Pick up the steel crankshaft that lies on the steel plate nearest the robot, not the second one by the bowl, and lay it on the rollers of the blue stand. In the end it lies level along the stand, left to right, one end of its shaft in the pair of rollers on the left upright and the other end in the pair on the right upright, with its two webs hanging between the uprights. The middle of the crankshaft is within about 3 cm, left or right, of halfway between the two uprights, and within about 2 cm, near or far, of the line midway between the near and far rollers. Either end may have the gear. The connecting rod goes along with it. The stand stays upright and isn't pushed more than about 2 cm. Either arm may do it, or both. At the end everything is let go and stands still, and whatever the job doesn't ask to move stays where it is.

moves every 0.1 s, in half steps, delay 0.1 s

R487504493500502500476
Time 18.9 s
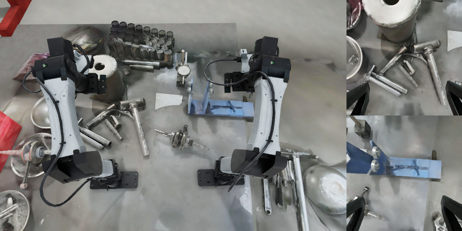C561 R562648363498589545600500506098 L423651360498589546600499505098

R474508487500506500476
R450518472498510500487
R437520459500516500500
R423526448500526500500
R415532443500534500500
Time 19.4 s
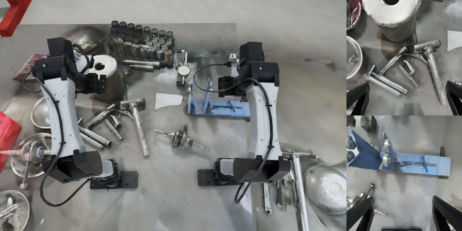C561 R550652357497590543600500507075 L423651360498589546600499505098

R408544437500542500500
R408552437500550500500
R414560438500556498500
R420564441502560498500
R427580447501562496500
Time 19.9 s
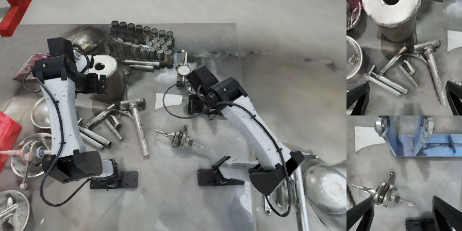C561 R522664342503592539600500493075 L423651360498589546600499505098

R432592450503562496500
R450594464505552497500
R462588476510540500500
R479572492512528502500
R488562498512518502500
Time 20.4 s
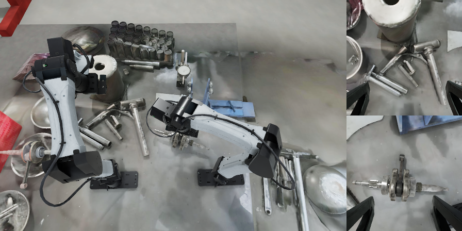C561 R511682334512593535596497474075 L423651360498589546600499505098

R495544505510512500500
R501530506509508498500
R505514507509506496500
R509508506507504493500
R513504505506502491500
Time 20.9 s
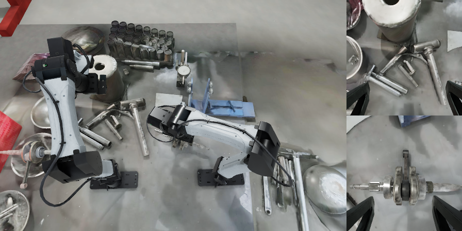C561 R508688334510592537595502469075 L423651360498589546600499505098

R516502503506502491500
R516502501504502491500
R518502501504502489500
R516502501504500491500
R515502499502500492500
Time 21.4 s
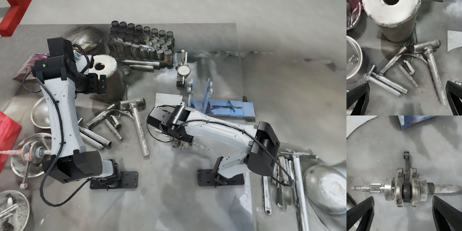C561 R509688335512591539595501468075 L423651360498589546600500505098

R511502498
R506498499
R502498498
hold
hold
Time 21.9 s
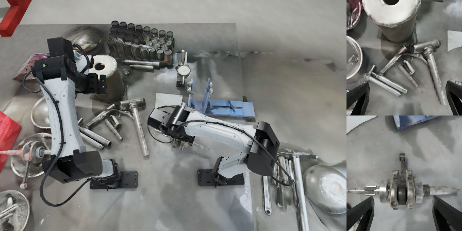C561 R510689335515591539595498468075 L423651360498589546600500505098

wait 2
R496516501
R493530503500502500500
R493530503
R491532504
R489530506
R491532504
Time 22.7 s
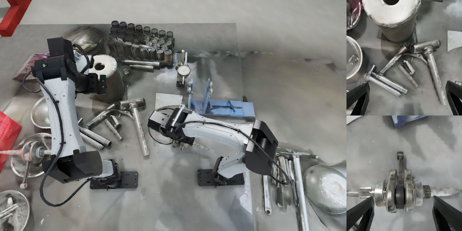C561 R511694334516591538595497468075 L423651360498589546600500505098

R489528504
R489524506
R489522506
R491522504
R493522505
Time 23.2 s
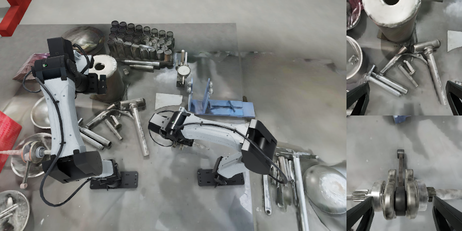C561 R510698335516591538595497468075 L423651360498589546600500505098

R493518505
R493512505
R493508505
R493506503
R495506503
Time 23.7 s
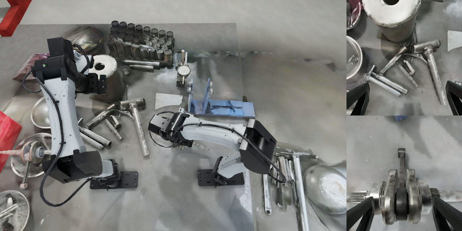C561 R510700335515591539595498468075 L423651360498589546600500505098

R498504502
hold
hold
hold
R500500500500502500460
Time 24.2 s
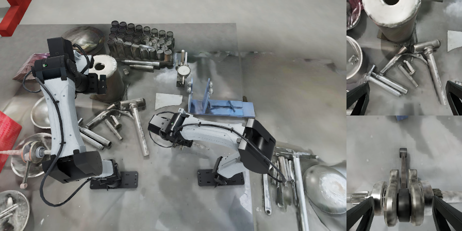C561 R509700335515591539595498468075 L423651360498589546600500505098

R500500500500502500460
R500500500500502500460
R498500502500500502460
R498500502500500502460
R498500502500500502460
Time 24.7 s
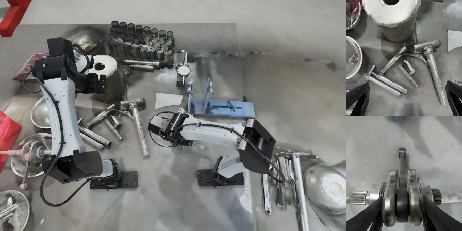C561 R510700335515591539594498467049 L423651360498589546600500505098

R498488502
R498478502
R500456502
R501434504
R506400509500494502490
R511368516504488503490
R519332536511480504490
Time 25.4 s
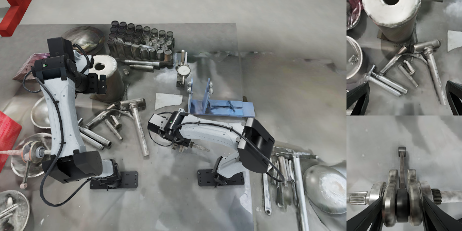C561 R510698332517594529595493468049 L423651360498589546600500505098

R528306556521474506490
R539294571527468509490
R551290571529464510490
R565296572527460509490
R572304571527458507490
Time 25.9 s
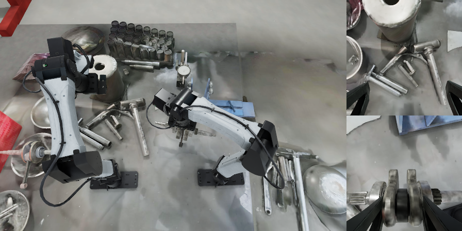C561 R514676343511595529598494480049 L423651360498589546600500505098

R575318576527460507490
R570326581529462508490
R553348586529468508490
R535368592531474508490
R517390589535478511490
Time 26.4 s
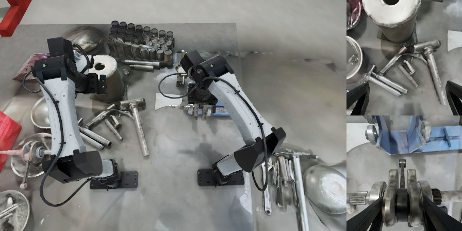C561 R530658358510597524599492492049 L423651360498589546600500505098

R507400581536482513490
R498406561538486516490
R497406548540488516490
R495402534542490514490
R497400526544494515490
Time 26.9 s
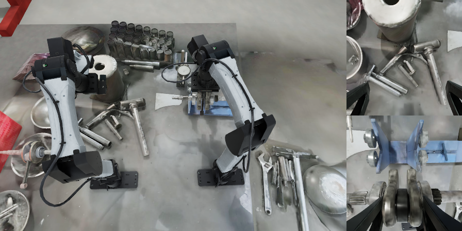C561 R530658365508597521600492499049 L423651360498589546600500505098

R499398524546496513490
R499400524546496515490
R499400524544498515490
R499400524544498515490
R500404522544498515490
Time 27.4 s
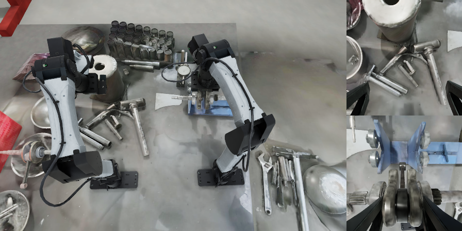C561 R530656366507597523600493500049 L423651360498589546600500505098

R500416518538498512490
R500432510533500510490
R501448506525500507490
R500466508517502505490
R497484514512502502490
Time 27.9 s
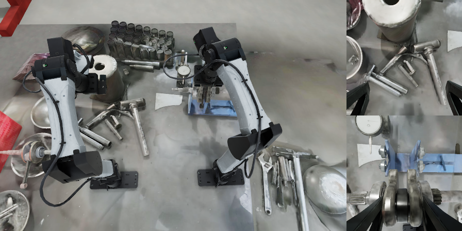C561 R531647365501593537600499500049 L423651360498589546600500505098

R496496520506502501490
R494502521
R494502521
R494502519
R494502519
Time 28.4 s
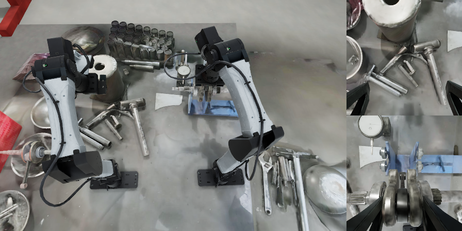C561 R531646366501592538600499500049 L423651360498589546600500505098

R495502515
R496504511
R498506508
R499504504
hold
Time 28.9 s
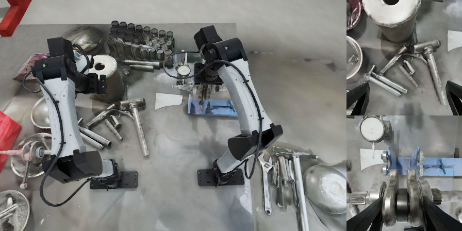C561 R530646368501592539600499500049 L423651360498589546600500505098

hold
hold
hold
hold
hold
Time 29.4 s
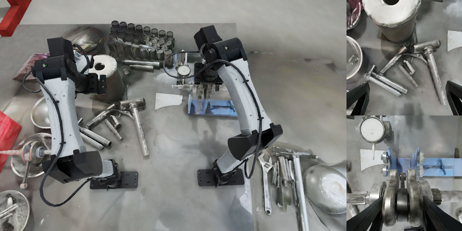C561 R530646368501592539600499500049 L423651360498589546600500505098

hold
hold
hold
hold
hold
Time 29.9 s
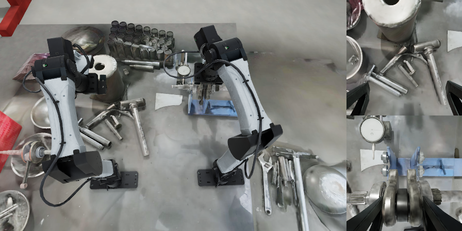C561 R530646368501592539600499500049 L423651360498589546600500505098

hold
hold
hold
hold
hold
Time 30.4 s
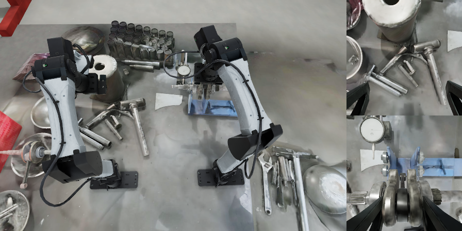C561 R530646368501592539600499500049 L423651360498589546600500505098

hold
hold
hold
hold
hold
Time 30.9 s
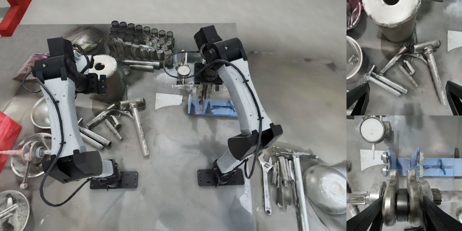C561 R530646368501592539600499500049 L423651360498589546600500505098

hold
hold
R502502513
R503504525500502500490
R506508544
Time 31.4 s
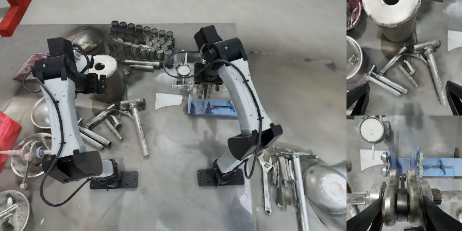C561 R531646368502592539600499499049 L423651360498589546600500505098

R503514560500502500490
R500522573
R497528577504500501490
R493520558506496501490
R490524541506496503490
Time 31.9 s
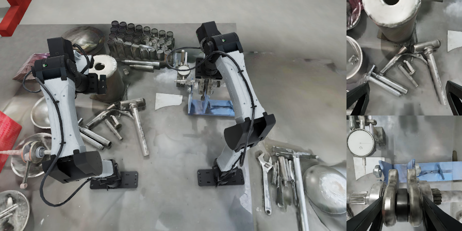C561 R533652380505593537600497494049 L423651360498589546600500505098

R491530527504494503490
R493536515500494502490
R497540506498494502490
R496534499500494502490
R494524499502494502490
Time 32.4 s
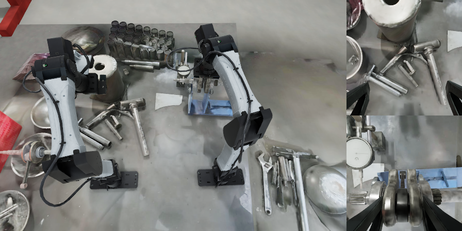C561 R533659383505593537600497494049 L423651360498589546600500505098

R493510496506494503490
R493500495507494504490
R495502495507494504490
R495506495506494503490
R494508497506494503490
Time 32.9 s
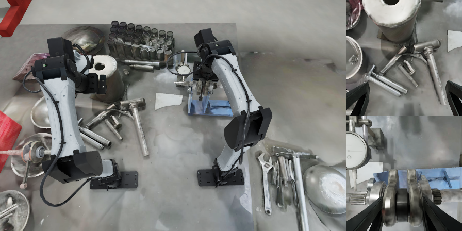C561 R533662383504592538600498494049 L423651360498589546600500505098

R494510497504494503490
R494510497
R496508497
R496506499
R496506499
